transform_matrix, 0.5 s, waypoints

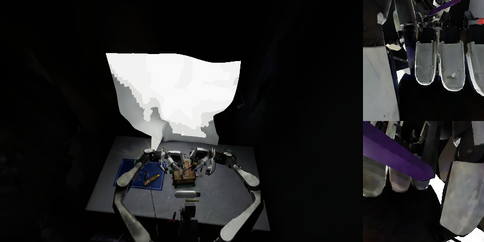R 381 -74 286, -61 47 64, -58 -82 4, 23, tips 43 97 69, 47 47 75, 26 76 6, 41 75 -7, 54 72 -21. L 371 9 263, -60 -45 66, 36 -89 -28, 13, tips 45 -90 66, 44 -51 67, 25 -71 7, 30 -78 -18, 50 -69 -22. Camera -42 23 1209, 64 -3 -77, -3 -100 1
right matrix: -0.540 -0.576 -0.614 0.381 0.341 -0.816 0.467 -0.074 -0.770 0.043 0.637 0.286; gripper: 0.023; thumb: 0.043 0.097 0.069; index: 0.047 0.047 0.075; middle: 0.026 0.076 0.006; ring: 0.041 0.075 -0.007; little: 0.054 0.072 -0.021
left matrix: -0.711 0.365 -0.601 0.371 -0.074 -0.889 -0.452 0.009 -0.699 -0.277 0.659 0.263; gripper: 0.013; thumb: 0.045 -0.090 0.066; index: 0.044 -0.051 0.067; middle: 0.025 -0.071 0.007; ring: 0.030 -0.078 -0.018; little: 0.050 -0.069 -0.022

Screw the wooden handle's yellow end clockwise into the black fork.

right matrix: -0.539 -0.577 -0.613 0.381 0.341 -0.815 0.468 -0.074 -0.770 0.043 0.636 0.286; gripper: 0.000
left matrix: -0.710 0.361 -0.605 0.389 -0.073 -0.892 -0.446 0.015 -0.701 -0.272 0.660 0.265; gripper: 0.019
